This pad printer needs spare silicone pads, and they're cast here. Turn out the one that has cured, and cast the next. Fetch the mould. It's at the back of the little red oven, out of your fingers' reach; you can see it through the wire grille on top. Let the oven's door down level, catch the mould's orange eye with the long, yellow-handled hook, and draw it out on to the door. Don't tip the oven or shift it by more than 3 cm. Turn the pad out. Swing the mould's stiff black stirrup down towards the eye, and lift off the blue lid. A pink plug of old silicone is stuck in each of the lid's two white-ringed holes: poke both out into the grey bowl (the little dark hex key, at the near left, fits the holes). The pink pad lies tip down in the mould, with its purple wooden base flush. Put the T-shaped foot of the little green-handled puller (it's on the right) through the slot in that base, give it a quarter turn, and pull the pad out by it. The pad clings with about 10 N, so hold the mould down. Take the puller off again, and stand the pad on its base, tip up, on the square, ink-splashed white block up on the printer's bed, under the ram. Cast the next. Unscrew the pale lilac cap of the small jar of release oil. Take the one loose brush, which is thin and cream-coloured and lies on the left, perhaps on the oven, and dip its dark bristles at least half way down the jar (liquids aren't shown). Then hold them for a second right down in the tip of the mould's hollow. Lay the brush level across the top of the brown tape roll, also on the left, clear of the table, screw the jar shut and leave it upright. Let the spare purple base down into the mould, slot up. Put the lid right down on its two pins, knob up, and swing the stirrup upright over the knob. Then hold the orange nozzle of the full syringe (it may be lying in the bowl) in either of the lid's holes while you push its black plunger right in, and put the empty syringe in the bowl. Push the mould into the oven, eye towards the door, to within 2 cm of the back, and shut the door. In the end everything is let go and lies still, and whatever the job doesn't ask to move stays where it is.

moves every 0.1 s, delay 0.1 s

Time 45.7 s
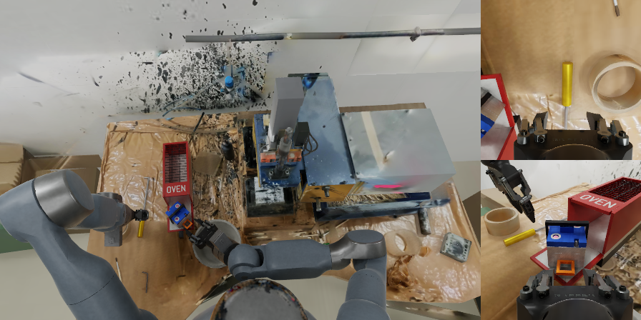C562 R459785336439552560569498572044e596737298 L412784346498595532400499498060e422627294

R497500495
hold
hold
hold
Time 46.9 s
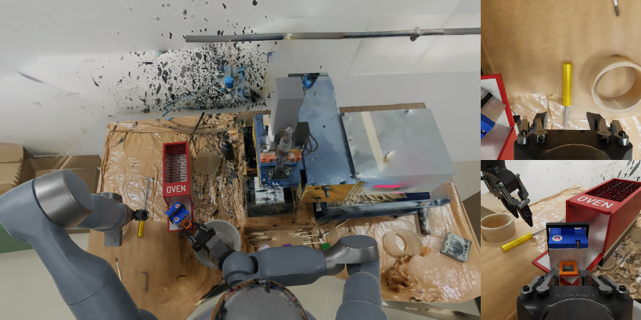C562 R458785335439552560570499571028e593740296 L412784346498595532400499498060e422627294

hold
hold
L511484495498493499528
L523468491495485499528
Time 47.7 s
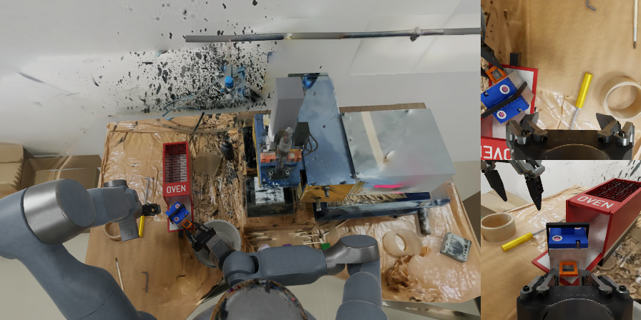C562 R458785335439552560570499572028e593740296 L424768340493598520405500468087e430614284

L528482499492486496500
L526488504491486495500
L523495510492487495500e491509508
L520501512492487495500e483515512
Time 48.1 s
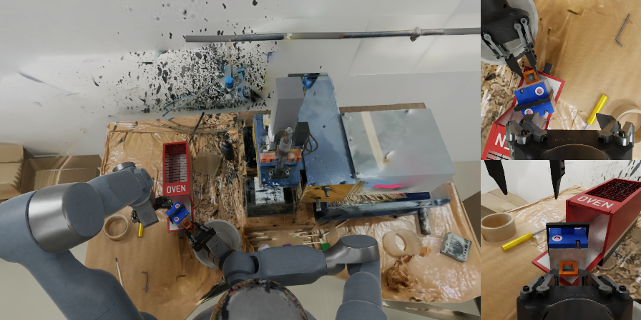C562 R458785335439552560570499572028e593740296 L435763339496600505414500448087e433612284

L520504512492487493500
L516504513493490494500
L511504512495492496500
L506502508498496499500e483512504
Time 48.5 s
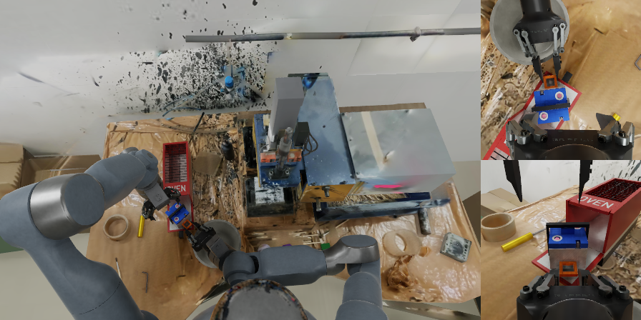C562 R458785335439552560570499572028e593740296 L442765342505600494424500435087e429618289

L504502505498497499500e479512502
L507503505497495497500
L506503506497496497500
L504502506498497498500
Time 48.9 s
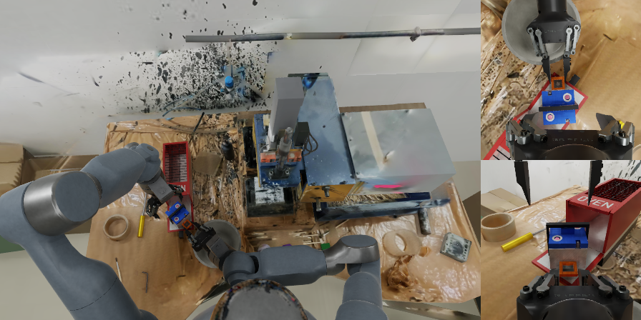C562 R458785335439552560570499572028e593740296 L444766343507599491427499431087e426622291

L504502505498497499500e490509503
L504502504498497499500e488510502
L505502504498496498500
L504502504498497498500
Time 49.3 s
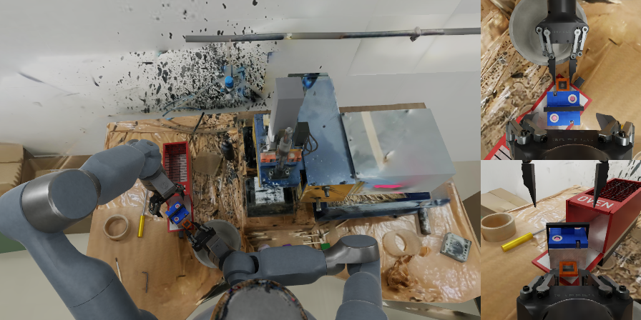C562 R458785335439552560570499572028e593740296 L445767344509599488431498428087e424625293

L502501503
L501501502
hold
hold
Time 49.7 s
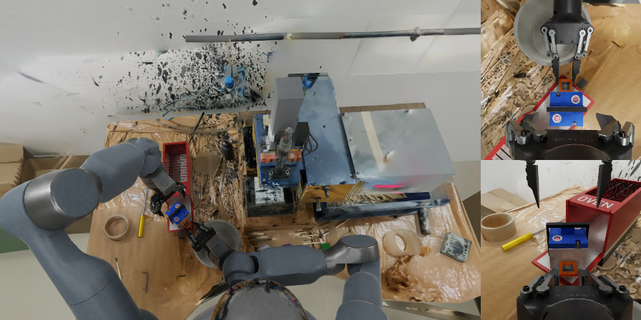C562 R458785335439552560570499572028e593740296 L446767345510599487431498427087e423626294

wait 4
L500505499
L501510499
L500511498
L500508499
L500506499
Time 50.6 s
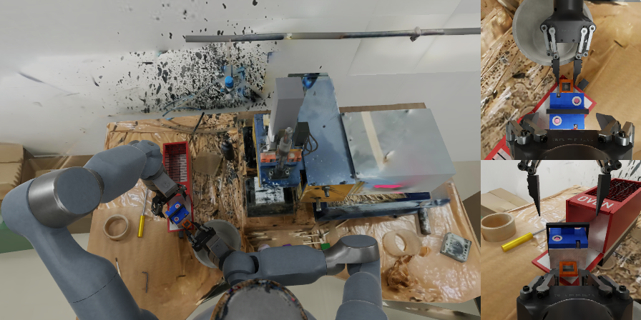C562 R458785335439552560570499572028e593740296 L446771345511599487431498427087e423628296

L500506499e494505500
L501506499e493505500
L501505499
L501505499
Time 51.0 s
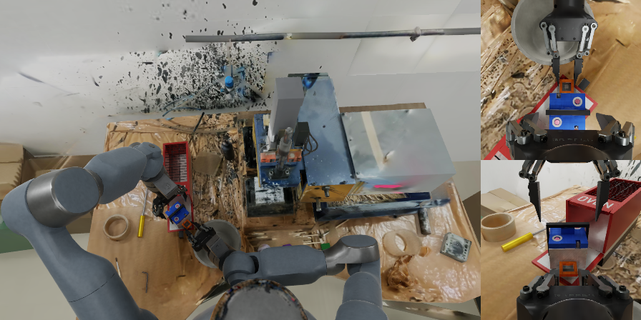C562 R458785335439552560570499572028e593740296 L447773344511599487431498427087e422629296

L500505499
L500504499
hold
hold
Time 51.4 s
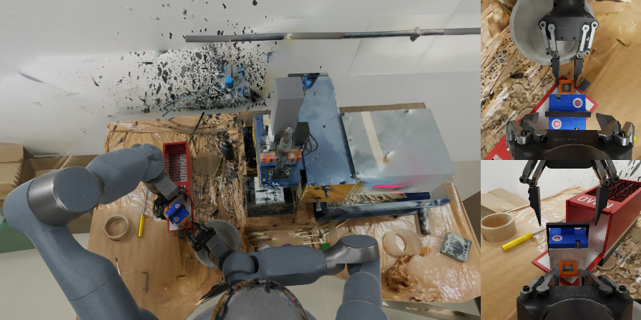C562 R458785335439552560570499572028e593740296 L447774344511599487431498427087e422630297

hold
hold
L500500500501500500460
L500500500501499500460
L500499500500499500460
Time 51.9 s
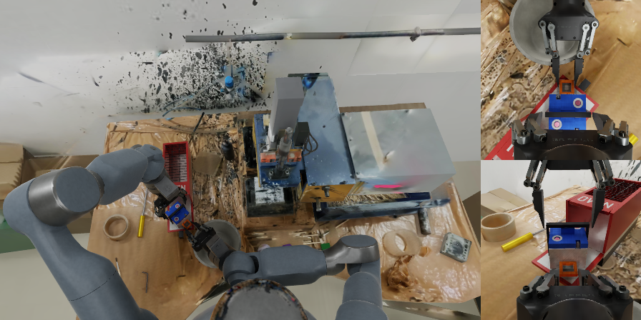C562 R458785334439552560570499572028e593740296 L447774344510599488432498427069e422630297

L500499501500500500460
L500499501500500500460
L500499501500500500460
L504499498
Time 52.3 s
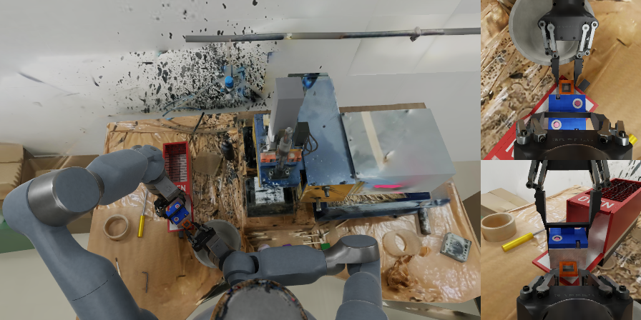C562 R458785334439552560570499572028e593740296 L447774344510599487432498427069e422629297

L507500495501500501490
L512502490502500502490
L516505486503500502490
L519509484502501502490
L518511484501501501490
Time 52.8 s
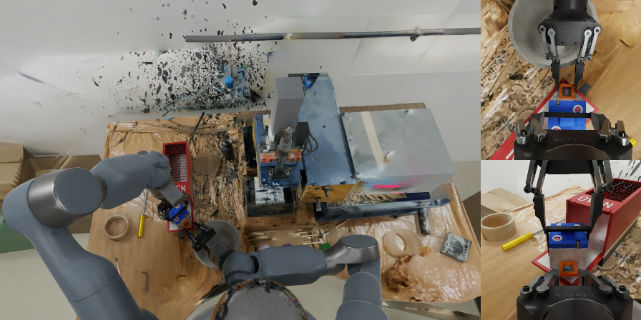C562 R458785335439552560570499572028e593740296 L450776341506600492432498426069e424628296

L512508489
L509508491500501501490
L509510491
L509510491501500501490e496507504
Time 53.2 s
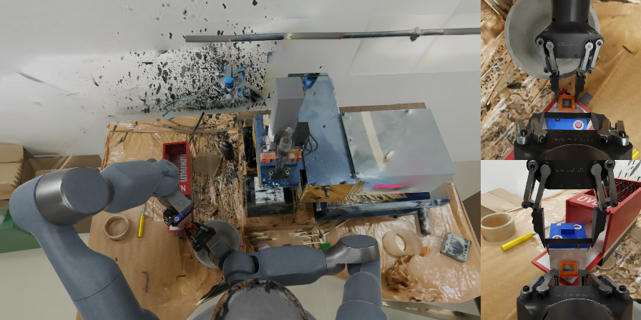C562 R458785335439552560570499572028e593740296 L454778338504600494432498427069e426628297

L506507494e492507501
L505506495
L504506496
L504507496500500500490
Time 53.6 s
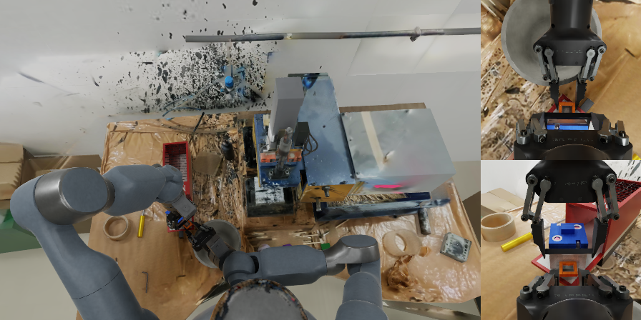C562 R458785335439552560570499572028e593740296 L455780337503600495432498427069e425629298

L503507496
L503506497501500501490
L503506497
L502504497e495505501
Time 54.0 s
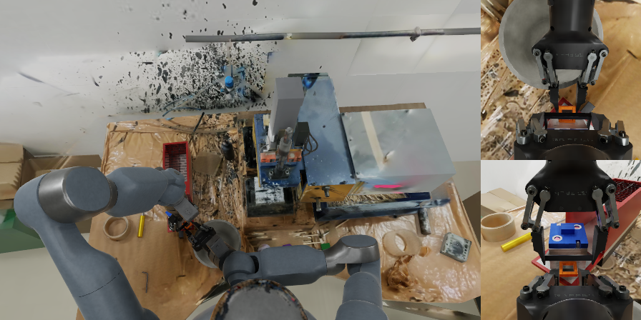C562 R458785335439552560570499572028e593740296 L456782336502600496432499427069e425630299

L501502498e494504500
L501501499
L501501499
L501501499
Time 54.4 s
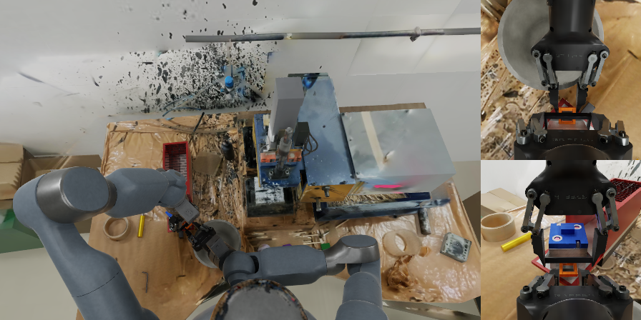C562 R458785335439552560570499572028e593740296 L456783336502600496432499427069e424631299

L501501499
L501501498
L501501498
L501501499500500500520
L501501499500500500520
L501501499499500500517
L501500499500500500505
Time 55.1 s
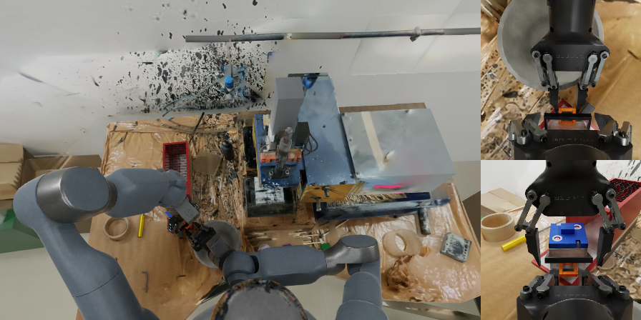C562 R458785335439552560570499572028e593740296 L456783335502600496432498427087e424629298

L500478500
L500455500
L500444504
L501445501
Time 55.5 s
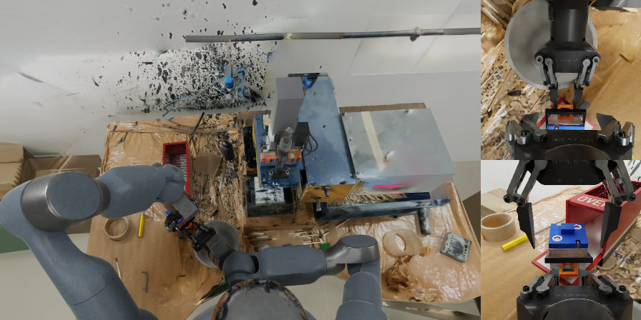C562 R458785335439552560570499572028e593740296 L456769335502600496432498427088e424624292

L501467501
L501489502
hold
hold
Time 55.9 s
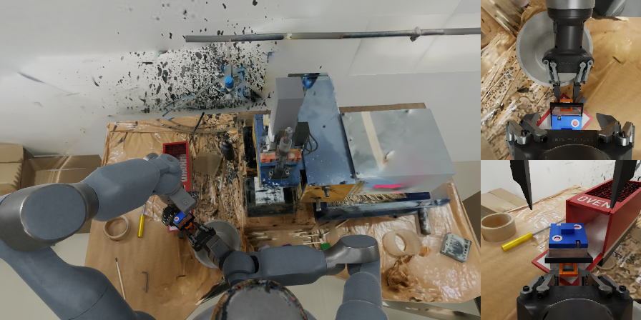C562 R458785335439552560570499572028e593740296 L456761336502600496432499427088e423618285

hold
hold
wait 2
L491505489503506498460
L483510477505512496460
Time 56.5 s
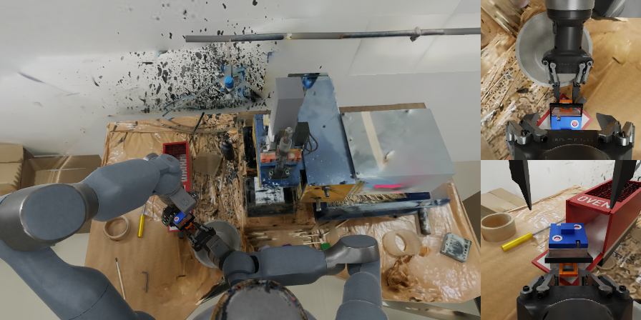C562 R458785335439552560570499572028e593740296 L455761335503600499429501430077e420618283

L488508478502508497460
L490508479501509496464
L484511479503514495475
L486510480501509496488
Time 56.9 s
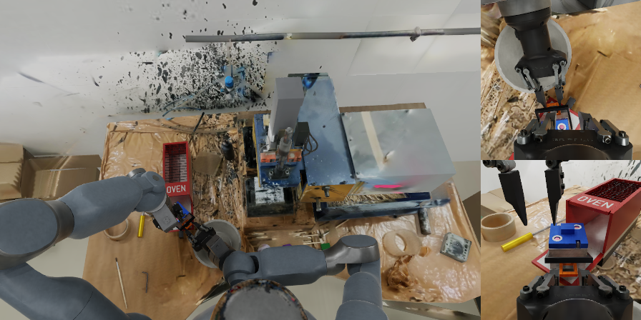C562 R458785335439552560570499572028e593740296 L448765326509600502418508443024e411620277

L488510481498509496500
L483513479497513495500
L487511485498508497500
L487512486496508497500
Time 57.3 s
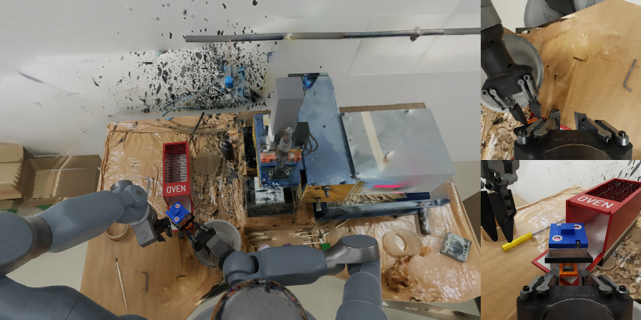C562 R458785335439552560570499572028e593740296 L443770319514599497412511455022e403624273

L483515480493513495500
L486512487495507497500
L487511489495506497500
L483514482492511494500
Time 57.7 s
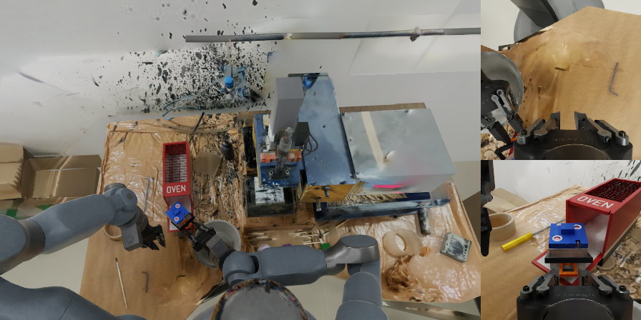C562 R458785335439552560570499572028e593740296 L438774312519597485406513468022e399629274

L479518477489510494500
L479518478487509496500e542495552
L488511489493505498500e553482552
L482513485493507504500e539494540
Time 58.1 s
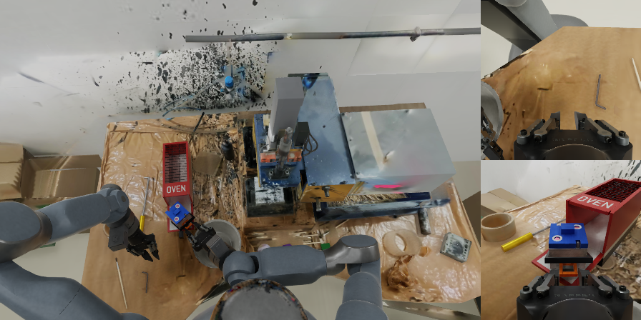C562 R458785335439552560570499572028e593740296 L432781304523592469404516478022e402633283

L483518480493508506500
L489517482494507505500
L493511490497505503500
L494509493498504503500e526501521
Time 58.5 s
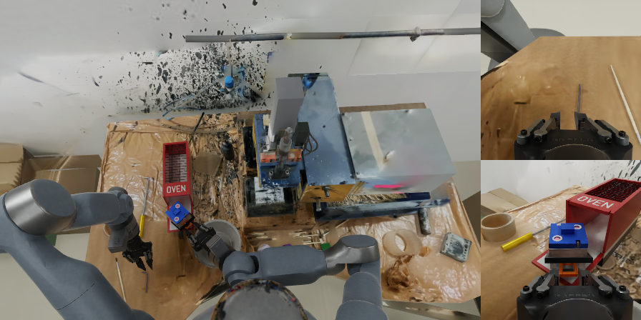C562 R458785335439552560570499572028e593740296 L427787297513591460401508486022e413633293

L495509493498504504500e533500525
L494509491498504505500
L496508491499503503500
L497506493499503502500e520502513
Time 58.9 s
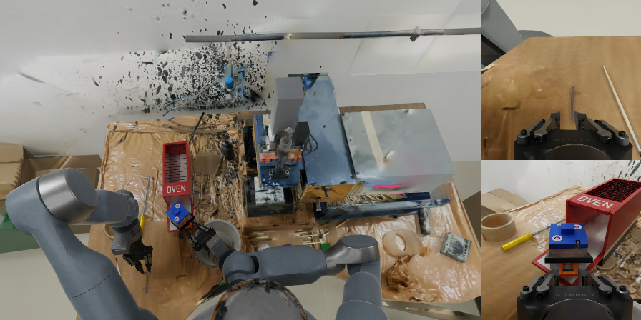C562 R458785335439552560570499572028e593740296 L425790295507591459401503490022e421634300

L497504495499502502500e523502515
L497504495499502503500
L498504495499502502500
L499504495499502502500
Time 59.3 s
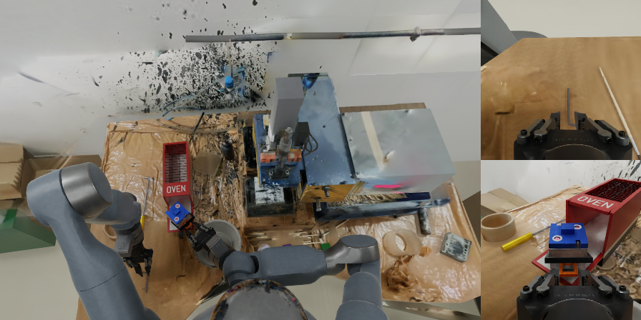C562 R458785335439552560570499572028e593740296 L424791293503591458400500493022e427635303

L498504496499502502500
L500503497
L500502499
hold
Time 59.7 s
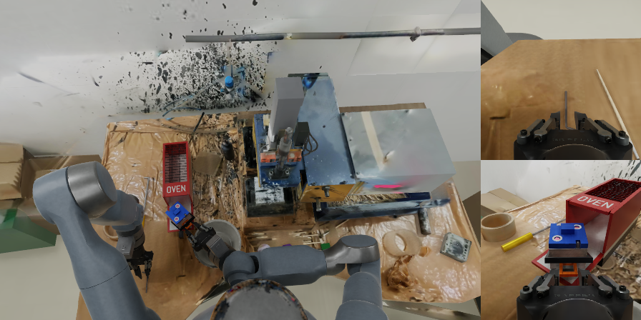C562 R458785335439552560570499572028e593740296 L424792292501590457400498494022e428636304

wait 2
L501503500500501500494
L501504500500500500494
L500505500500500500495
L500504501
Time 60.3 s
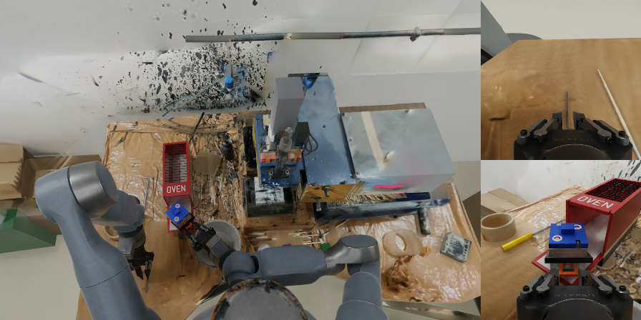C562 R458785335439552560570499572028e593740296 L424794291501590457400498494016e428637305

L500504501
L500505501
L500506501
L500504501
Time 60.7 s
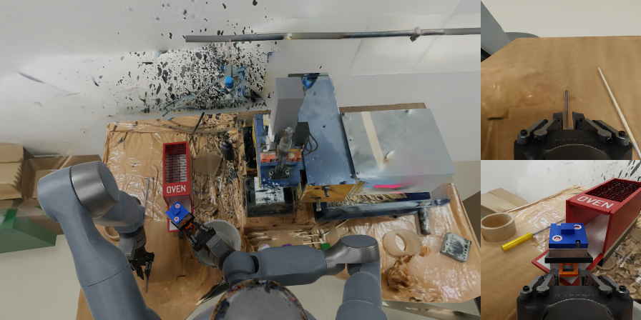C562 R458785335439552560570499572028e593740296 L424796291501590457400498494015e428638306

L500504501
L500505501
L500506501
L500505501
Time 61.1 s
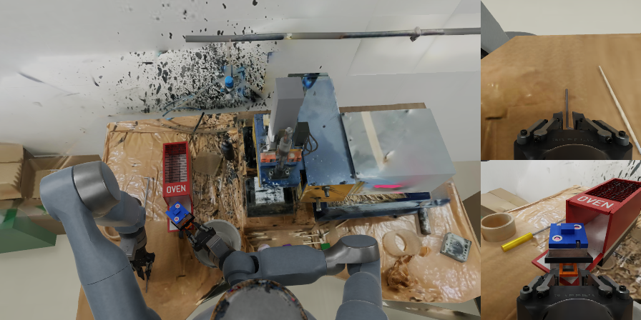C562 R458785335439552560570499572028e593740296 L424797291501590457400498495015e428640306

L500504501
L501503501
L501503501
L500503501
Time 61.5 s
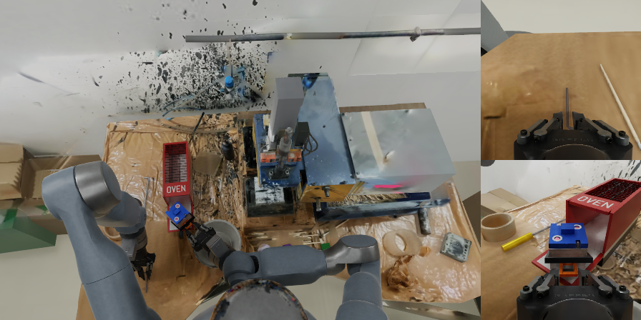C562 R458785335439552560570499572028e593740296 L424798291501590457400498494015e428641307

L500504501
L500504501
L500504500
L500500500
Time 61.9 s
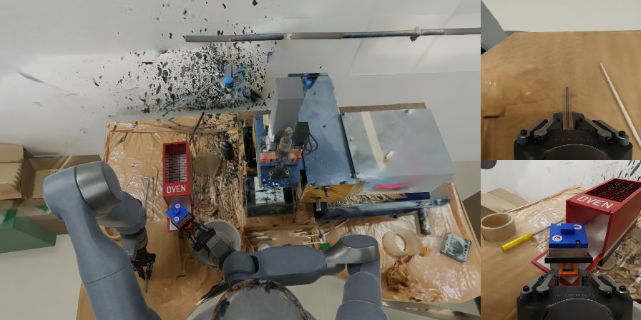C562 R458785335439552560570499572028e593740296 L424799292501590457400498494014e428641307

hold
L500499500
hold
L500500500
L500501500
L500501500
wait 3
L500501500500500500485
L500501500500500500485
L500500500500500500493
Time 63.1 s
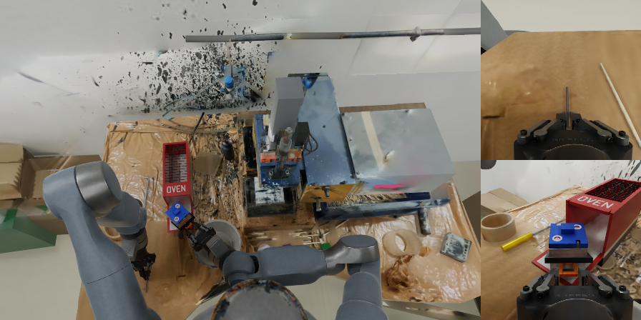C562 R458785335439552560570499572028e593740296 L424799291501590457400498495003e428641307

hold
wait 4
L500479501
L500458501
L499448502
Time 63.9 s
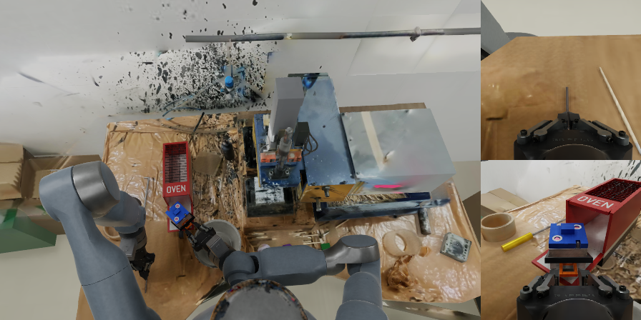C562 R458785335439552560570499572028e593740296 L424791292501590457400498494003e428635303

L500448500
L500470500
L500491500e508493497
L500499497e507500503
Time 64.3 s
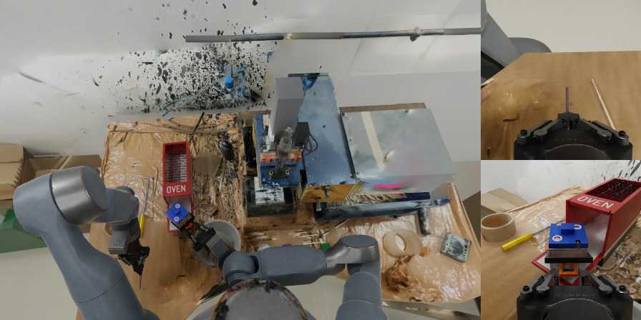C562 R458785335439552560570499572028e593740296 L424778292501590457400498494003e430624296

hold
hold
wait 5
R500500500500500500540
R500500500500500500540
